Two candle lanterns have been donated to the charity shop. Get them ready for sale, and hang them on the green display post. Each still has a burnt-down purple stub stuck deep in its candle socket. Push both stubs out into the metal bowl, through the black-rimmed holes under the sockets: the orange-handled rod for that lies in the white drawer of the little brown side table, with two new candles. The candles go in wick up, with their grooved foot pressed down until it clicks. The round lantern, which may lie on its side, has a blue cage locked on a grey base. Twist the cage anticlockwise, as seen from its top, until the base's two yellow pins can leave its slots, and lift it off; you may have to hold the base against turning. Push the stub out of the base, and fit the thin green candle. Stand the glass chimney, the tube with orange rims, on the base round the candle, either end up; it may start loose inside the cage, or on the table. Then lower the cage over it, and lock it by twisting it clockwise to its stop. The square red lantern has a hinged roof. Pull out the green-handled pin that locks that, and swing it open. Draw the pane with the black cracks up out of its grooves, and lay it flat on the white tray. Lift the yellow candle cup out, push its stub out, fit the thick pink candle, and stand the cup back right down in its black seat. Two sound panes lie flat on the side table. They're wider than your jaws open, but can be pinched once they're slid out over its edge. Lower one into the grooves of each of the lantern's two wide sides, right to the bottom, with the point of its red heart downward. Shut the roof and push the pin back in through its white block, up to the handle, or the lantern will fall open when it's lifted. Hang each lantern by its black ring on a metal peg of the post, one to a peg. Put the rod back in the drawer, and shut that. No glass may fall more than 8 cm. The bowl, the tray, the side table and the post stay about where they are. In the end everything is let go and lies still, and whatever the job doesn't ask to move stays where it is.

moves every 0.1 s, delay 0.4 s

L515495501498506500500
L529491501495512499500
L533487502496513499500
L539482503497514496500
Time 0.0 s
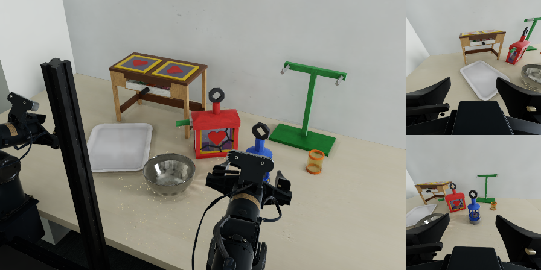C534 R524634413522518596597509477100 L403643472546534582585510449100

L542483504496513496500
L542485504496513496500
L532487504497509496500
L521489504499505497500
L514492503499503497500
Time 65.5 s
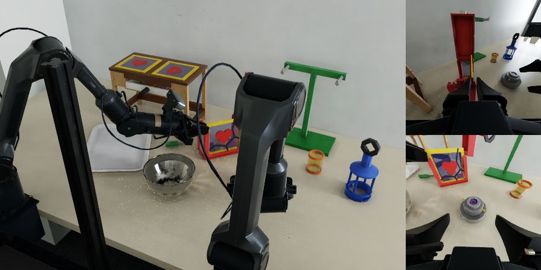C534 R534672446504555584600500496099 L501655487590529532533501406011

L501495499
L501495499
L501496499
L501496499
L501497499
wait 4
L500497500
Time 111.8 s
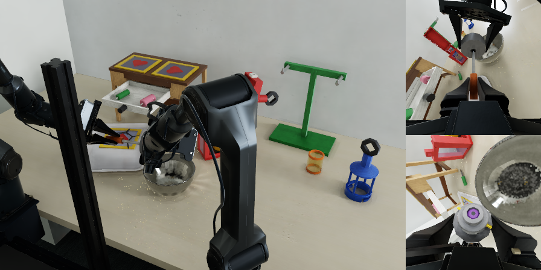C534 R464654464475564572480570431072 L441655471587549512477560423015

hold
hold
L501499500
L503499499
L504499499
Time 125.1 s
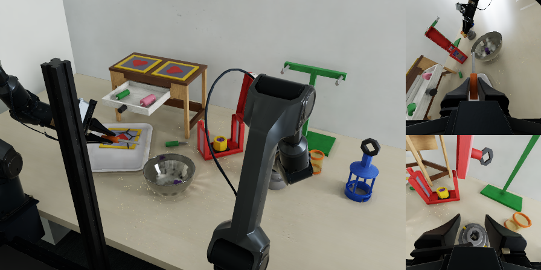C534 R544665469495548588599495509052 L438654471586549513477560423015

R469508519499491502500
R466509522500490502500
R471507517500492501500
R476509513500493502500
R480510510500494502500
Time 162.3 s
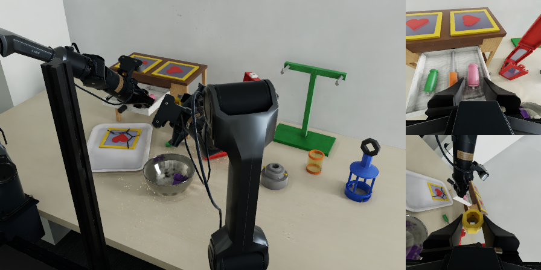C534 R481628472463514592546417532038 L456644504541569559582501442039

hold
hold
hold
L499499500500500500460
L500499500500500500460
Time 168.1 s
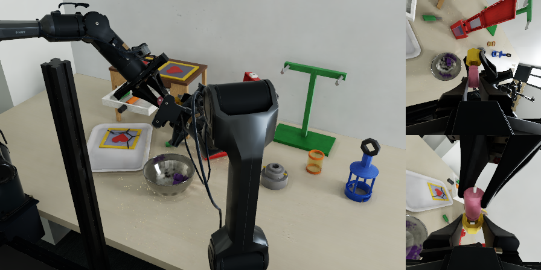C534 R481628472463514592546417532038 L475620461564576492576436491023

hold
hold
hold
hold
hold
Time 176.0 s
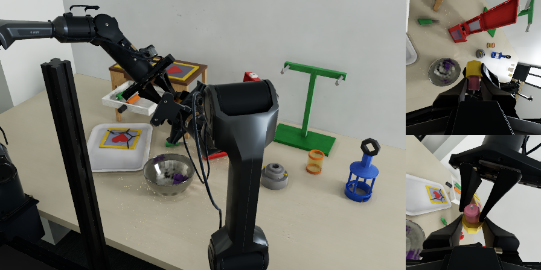C534 R480625472461511592547417530038 L477621466565575490575434492030

R525531503490506508490 L471512515514505508500
R528537503488506510490 L472511517515505508500
R526536504488505512490 L470511521517506508500
R524531507488505514490 L468512523518506509500
R519524507491504513490 L472509519516505508500
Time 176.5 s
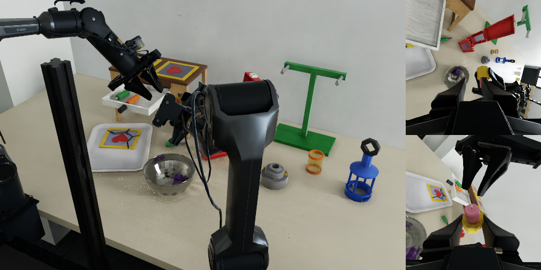C534 R482628472463515592548418532038 L468621474561579502578441483033

R518522508491504514490 L472509519516505508500
R518520511491504514490 L471509521517505509500
R516516512492504513490 L474508518515505508500
R517518511492504513490 L473508520516505509500
R519521510491505514490 L472508523517505509500
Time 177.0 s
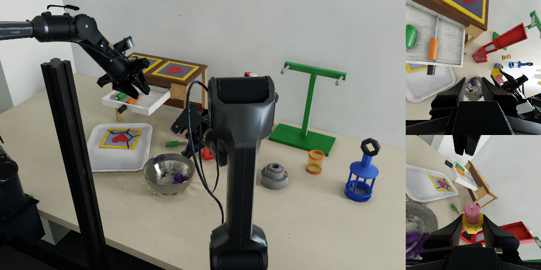C534 R494644474469527591564435541038 L457627486553583519583455467033

R517519508492504512490 L475507519515504508500
R518519508492505513490 L474508520515504509500
R519520508491505514490 L472508522516504510500
R517518508492504513490 L475506519515504509500
R517519507492504513490 L474508520515504509500
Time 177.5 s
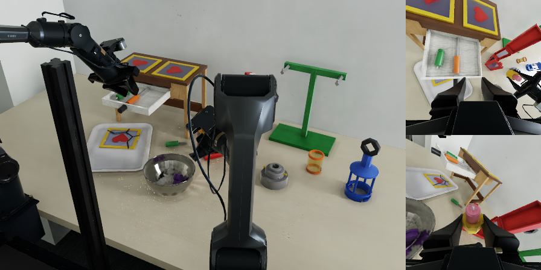C534 R501651477470533589575451544038 L448632496546582534585471456033

R518521507491505514490 L473509522516505509500
R516519507492505513490 L475509520514504509500
R518522508491505514490 L484505511509504507500
R521526509489506516490 L493502501504503504500
R519524510490505515490 L497501496501502503500
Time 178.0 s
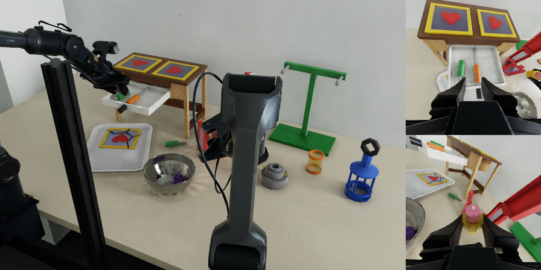C534 R508660480470539587585470543038 L438636507539578549586489450033

R514520511491504512490 L498502494
R504513517494503507490 L498502493
R497508524497502504490 L498502493
R492505528 L498501494
R488504527 L498500495
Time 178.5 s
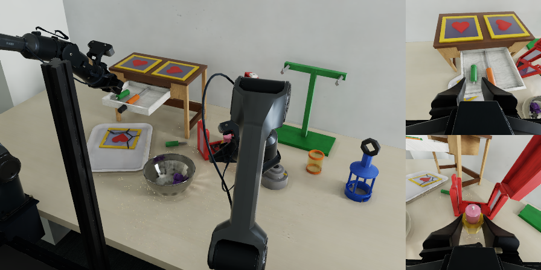C534 R515669483469545584592493538038 L434637512537573557584500446033

R490503523 L499500496
R493503520 L500500497
R497502513
R498503510
R498504509
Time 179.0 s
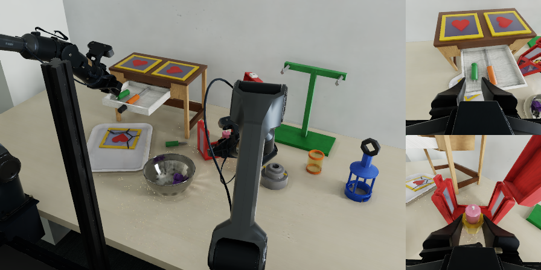C534 R513672493467546582593498538038 L433638511535574557584501446033

R498505510
R498505510
R498505510
R498504510
R498504509
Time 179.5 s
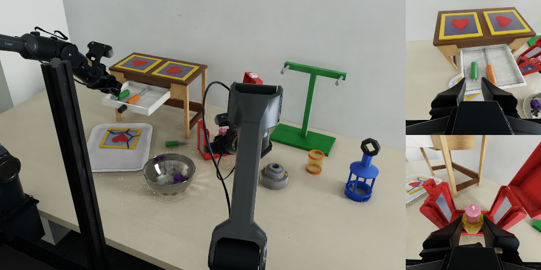C534 R512672497468547582593498537038 L433638511535575556584501446033

R499502506
R500501503
R501501502
R501501502
R501501502
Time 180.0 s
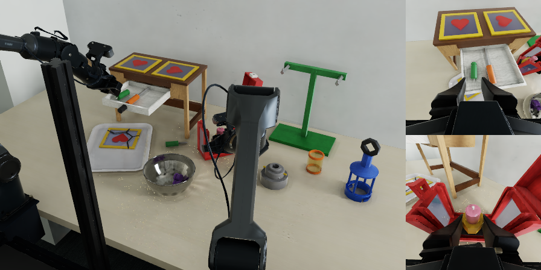C534 R510674500468547582593498538038 L433638511535575556584501446033

R501500502
hold
hold
hold
hold
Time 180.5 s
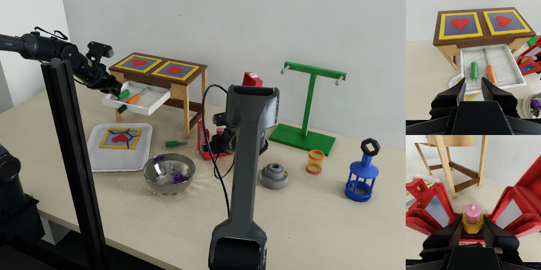C534 R510674501468547582593499537038 L433638511535575556584501446033

R499502499
R499504499499500501490
R499503499
R499502499
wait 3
R498501499
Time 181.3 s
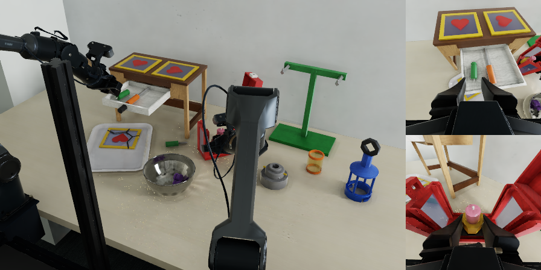C534 R511675501469547582593500536038 L433638511535575556584501446033

R498501499
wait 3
R499502500
R499503500
R499504500
R499504500
R500503501501500499490
R500504501
R500503500
R500503500
R500503500
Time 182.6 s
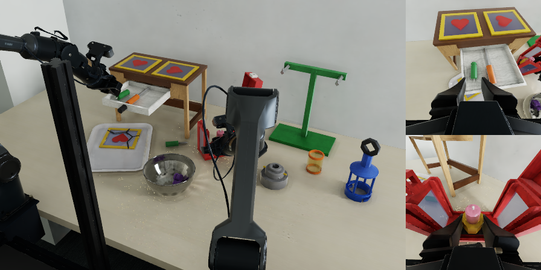C534 R510677500468548582593501536038 L433638511535575556584501446033

R500503500
R500503500
R500503500
R500503499
R500503499
R500502499
R500502499
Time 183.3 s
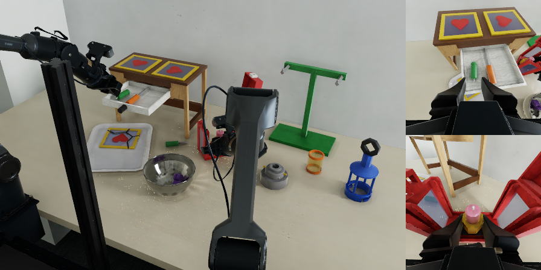C534 R510677501469547582593500536038 L433638511535575556584501446033

R500502499
R500502499
R500502499
R500502499499500500514
R500502499499500500508
R501502499499500500506
hold
R501496501
R500496501
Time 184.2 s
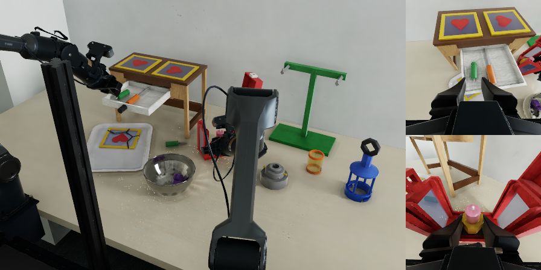C534 R510677501468547582593500536043 L433638511535575556584501446033

R500496501
R506492488
R512488474
R511489476
R513487475503501499500
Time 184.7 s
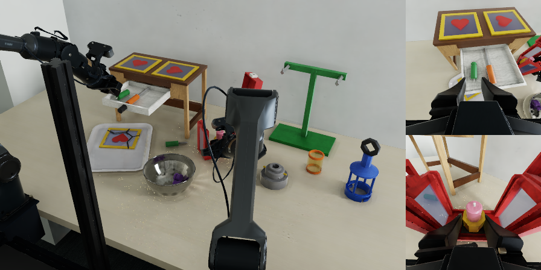C534 R510679500469548582593500536045 L433638511535575556584501446033

R512484473504501499500
R513479472504508499540
R515474476504516500540
R517474478504522501540
R518477478503524501520
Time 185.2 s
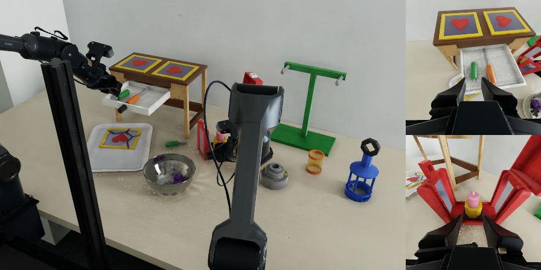C534 R513677491469550581594500535045 L433638511535575556584501446033

R520482474502524501508
R523485472501524500500
R525486468500524500500
R526487465500525500500
R528490463499524500500
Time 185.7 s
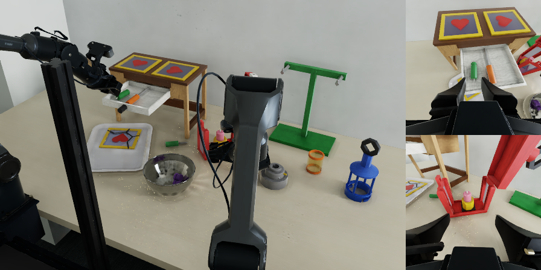C534 R519668481488547587599500513098 L433638511535575556584501446033

R529493461498524500500
R522496472498517500500
R522504474497516500500
R521510477497515500500
R520512478497514500500
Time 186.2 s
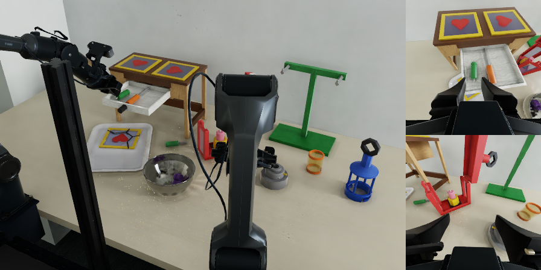C534 R528662468517547587598501481098 L433638511535575556584501446033

R518512484498513500500
R515513489498510500500
R512513492498508499500
R510512493498507499500
R509510494498506499500
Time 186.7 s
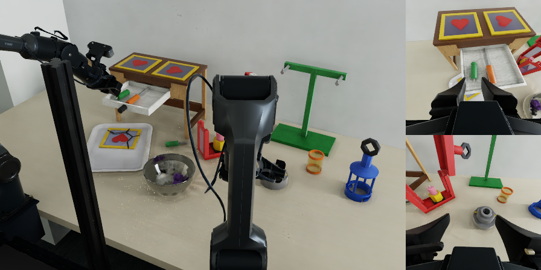C534 R537665457535551578591502458098 L433638511535575556584501446033

R509509495499505499500
R508508495499505499500
R508508496499505499500
R508507496499505499500
R507505497500504499500
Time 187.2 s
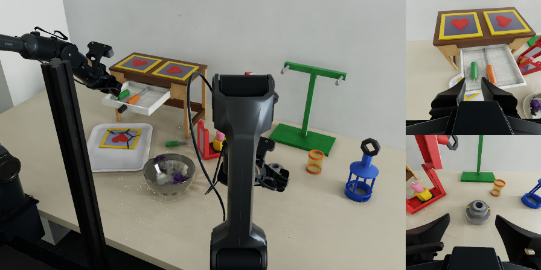C534 R539669455541554574587501451098 L433638511535575556584501446033

R505502499
R503500500
R503499500
R503499500
R503499500
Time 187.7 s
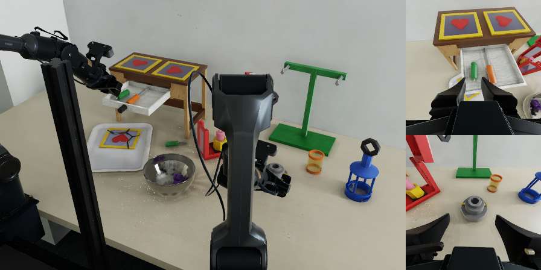C534 R541672454544556571585500448098 L433638511535575556584501446033

R503500500
hold
hold
hold
hold
